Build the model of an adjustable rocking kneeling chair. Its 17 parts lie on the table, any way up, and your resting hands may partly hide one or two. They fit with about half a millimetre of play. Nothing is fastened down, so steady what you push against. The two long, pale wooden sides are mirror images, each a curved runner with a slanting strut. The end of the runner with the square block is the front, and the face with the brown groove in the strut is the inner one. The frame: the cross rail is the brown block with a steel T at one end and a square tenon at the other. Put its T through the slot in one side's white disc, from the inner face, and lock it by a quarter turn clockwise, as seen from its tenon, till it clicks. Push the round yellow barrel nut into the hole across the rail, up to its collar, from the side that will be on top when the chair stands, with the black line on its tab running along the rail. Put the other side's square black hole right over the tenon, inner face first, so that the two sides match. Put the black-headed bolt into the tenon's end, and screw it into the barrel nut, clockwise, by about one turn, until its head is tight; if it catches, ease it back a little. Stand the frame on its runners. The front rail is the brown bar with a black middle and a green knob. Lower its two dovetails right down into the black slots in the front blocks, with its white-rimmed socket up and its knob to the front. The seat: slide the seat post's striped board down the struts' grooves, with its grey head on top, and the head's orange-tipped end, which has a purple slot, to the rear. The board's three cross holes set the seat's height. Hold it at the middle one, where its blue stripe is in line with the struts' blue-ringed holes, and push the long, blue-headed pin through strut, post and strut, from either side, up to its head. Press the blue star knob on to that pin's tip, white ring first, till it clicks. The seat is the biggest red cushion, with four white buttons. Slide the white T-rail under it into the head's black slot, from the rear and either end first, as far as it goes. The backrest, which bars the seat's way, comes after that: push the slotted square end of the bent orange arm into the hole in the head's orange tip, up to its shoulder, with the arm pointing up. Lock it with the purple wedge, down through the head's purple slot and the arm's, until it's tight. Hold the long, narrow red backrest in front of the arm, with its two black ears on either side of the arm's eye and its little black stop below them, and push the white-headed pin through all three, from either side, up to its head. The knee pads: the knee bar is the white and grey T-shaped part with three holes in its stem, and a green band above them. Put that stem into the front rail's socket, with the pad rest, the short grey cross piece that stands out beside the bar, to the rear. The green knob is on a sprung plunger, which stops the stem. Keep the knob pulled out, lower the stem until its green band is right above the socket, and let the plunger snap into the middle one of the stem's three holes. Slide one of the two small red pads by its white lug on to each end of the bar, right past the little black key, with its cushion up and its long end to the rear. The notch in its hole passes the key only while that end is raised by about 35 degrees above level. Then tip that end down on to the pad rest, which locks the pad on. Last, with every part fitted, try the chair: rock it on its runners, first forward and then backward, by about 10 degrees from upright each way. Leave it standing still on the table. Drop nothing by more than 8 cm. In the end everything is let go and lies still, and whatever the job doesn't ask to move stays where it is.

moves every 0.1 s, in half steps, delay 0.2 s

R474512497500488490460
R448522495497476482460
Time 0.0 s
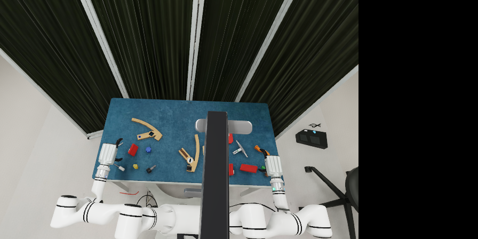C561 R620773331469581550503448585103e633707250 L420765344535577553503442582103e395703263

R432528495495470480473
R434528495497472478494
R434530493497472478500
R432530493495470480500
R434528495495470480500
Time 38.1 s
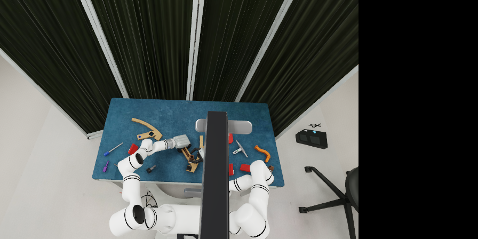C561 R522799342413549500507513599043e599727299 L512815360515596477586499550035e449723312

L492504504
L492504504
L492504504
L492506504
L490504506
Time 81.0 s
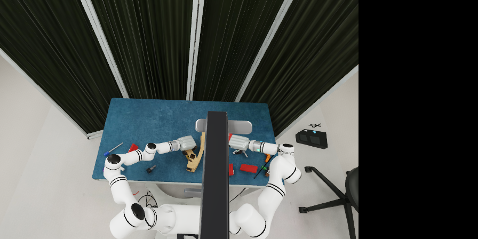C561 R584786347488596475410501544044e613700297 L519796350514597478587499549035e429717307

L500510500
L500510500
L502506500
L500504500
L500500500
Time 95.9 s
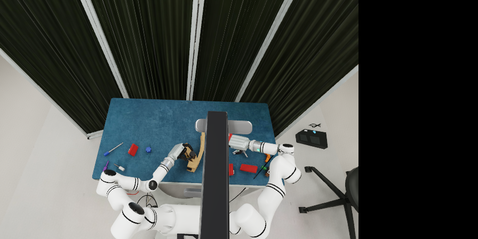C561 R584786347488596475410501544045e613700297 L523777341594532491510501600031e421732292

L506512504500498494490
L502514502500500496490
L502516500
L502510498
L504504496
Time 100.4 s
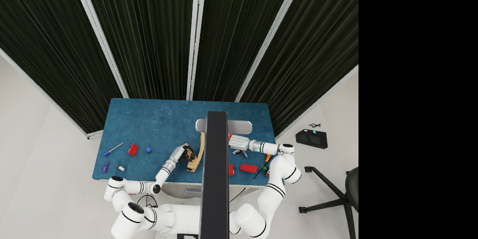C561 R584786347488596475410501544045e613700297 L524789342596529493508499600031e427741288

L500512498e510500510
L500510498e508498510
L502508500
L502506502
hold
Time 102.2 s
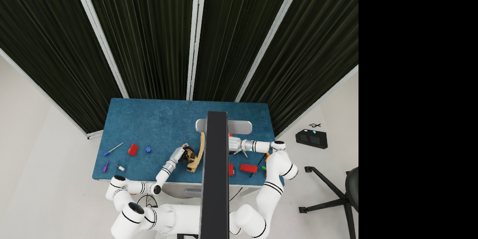C561 R567785346494598481403498524047e607697301 L524792342595529493508499600050e429742289

R430496493508476500500
R434494493508478500500
R436496493508478500500 L480494503
R432494493508474500500 L462488504
R434492493508476502500 L458490504e474476507
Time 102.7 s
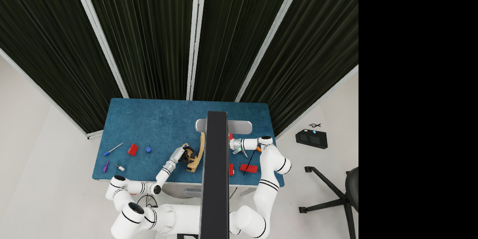C561 R553784344497599486400498507047e601695305 L523792342596528492508499600051e428740290

R436494495510476500500 L468492504502504504508e481472513
R432494493510476500500 L474492507504508506508
R434494493508478500500 L478492509504508506506
R436496493508478500500 L488496509507516512500
R432498495510474500500 L497498512507522516500
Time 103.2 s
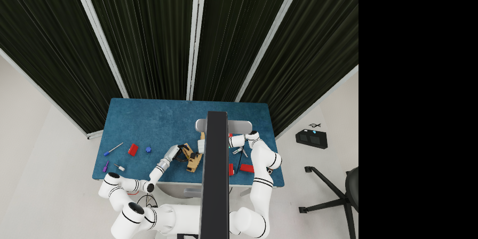C561 R537782343499600493401498486047e592695309 L515789344594532490511498599055e423733293

R438496495508478500500 L499498514507520514500
R460516496504486500500 L499498514509522516500
R476536497504492500500 L499498516511528519500
R488530497 L499496522513532523500
R498510498 L499498520513532523500
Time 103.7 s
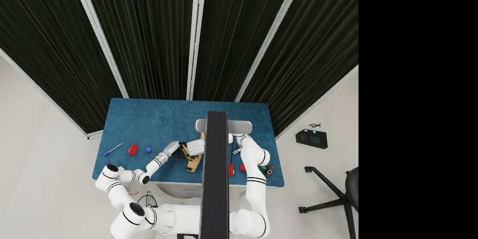C561 R525785342500600500404500471047e584697312 L514788347586544475531494595055e423723300

R500500504 L499498520513532523500
L499500520513532523500
L499498520513532523500
L499500518513532523500
L501498518515532523500
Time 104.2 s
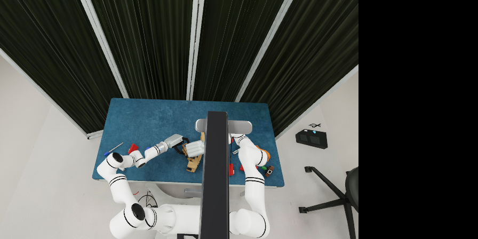C561 R524786342500600500404500470047e583700312 L514788354565564458558495581055e432710310

L501498518515534523500
L501496518513534523500
L501498516513534523500
L503500514513534521500
L503502514511532521500
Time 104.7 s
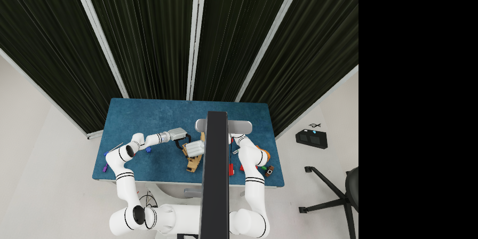C561 R524786342500600500404500471047e583700312 L513787360538579452578500562055e444705316

L504510500507522514500
L505516488504512506500
L503520486
L504516492500502502500
L504516492
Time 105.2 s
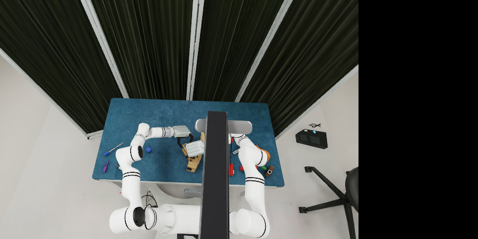C561 R524786342500600500404500471047e583700312 L514789360525584452586504552055e451706317

L504514492500502502500
L504508494
L502504498
hold
hold
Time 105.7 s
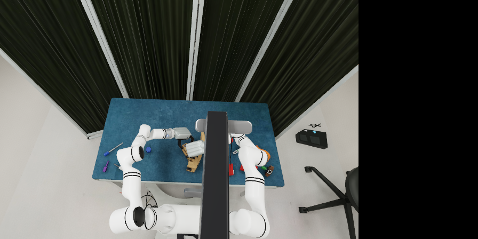C561 R524786342500600500404500471047e583700312 L515791359524584452586504551055e452708317

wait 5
R502508498 L502514494496500502500
R502514498 L506524490
R502516498 L505528488496502502500
R502514498 L504522492
R502512498 L504516492
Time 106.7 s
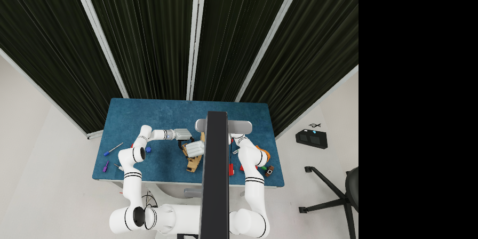C561 R524788342500600500404500471047e583701312 L516794357523583449586507550055e453710316

R502510500 L504514490
R502510500 L504512494
R502510498 L504512494
R502508498 L504508496
R502504498 L502504498
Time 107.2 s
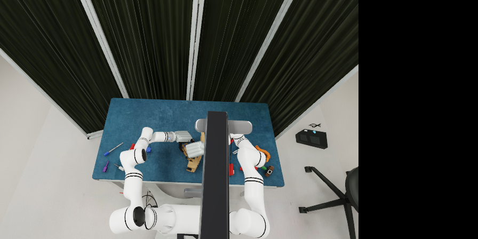C561 R524790342500600500404500471047e583704312 L516798355522583449586508550055e454713316

R502502498
R502502498500498500460 L502500502500498500460
R502502498500498500460 L502500502500498500460
R502502498498500500472 L502498502500500500462
R504502498498500498476 L500498504500500500470
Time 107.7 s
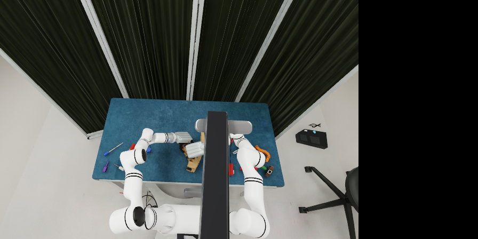C561 R524791342499600500405499470031e583704312 L516799354522583449586508550035e454713316

R504502498500500498476 L500498504500500500470
R504502498500498498476 L500498502500498498470
R502502498 L500496502
L500494504
L500494504
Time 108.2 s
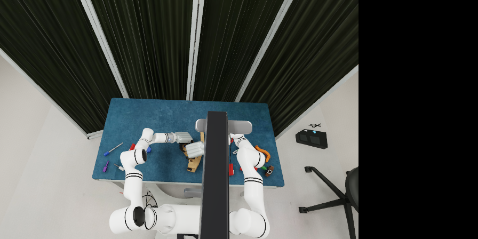C561 R524791342499600499404499470031e583705312 L516799354522583449586508550035e454713316

R504502498 L500494504
R504502500 L502494504
R504502500 L502494504
R504502500 L502494506
R502504500 L502494506
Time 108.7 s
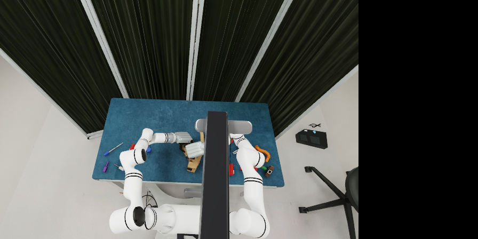C561 R524791342499600499405499470031e582705312 L516799354522583448586508550035e454713316

R502504500 L502494504
R502502498 L502496504
L502496504
L502496504
L502494504
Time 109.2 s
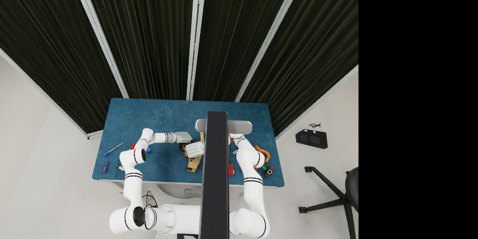C561 R524791342500600499405499470031e582705312 L516799354522583449586508550035e454713316

L500494504
L500496504
L502496504
L502496504
L500496504
L500496504
L502496504
L502496504
L500496504
L500496504
L500496504
L500496504
L500494504
R502502500500528500490 L500496504
R502502500500558500490 L502496504
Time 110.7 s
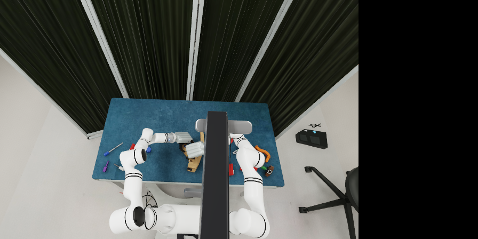C561 R524791342500600499405500470031e585703311 L516799354522583448586508550035e454713316

R504502502498572500490 L502496504
R504502504496574500490 L502496504
R504502508496572500490 L502496504
R506502502492548500490 L504496504
R502496502490538504490 L504496498
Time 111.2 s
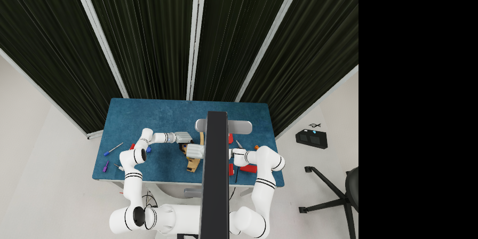C561 R524791342500600505402499521031e599695306 L516799355523583449586508551035e454712316

R504502500496534500490
R498502494488552507490e465492524
R502504496490542504490e455484528
R506506500494554500490
R502506500496566500490
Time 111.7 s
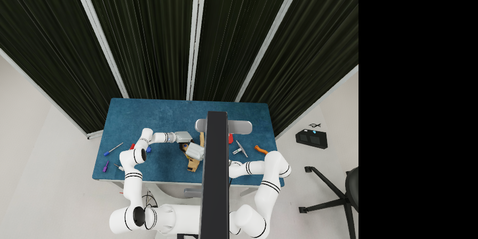C561 R524791342500600501415499553031e601702304 L516798355523583449586507551035e454712316

R502506498496572502490
R502504498498544500490
R502504496498516500490
R502504498
R502504498
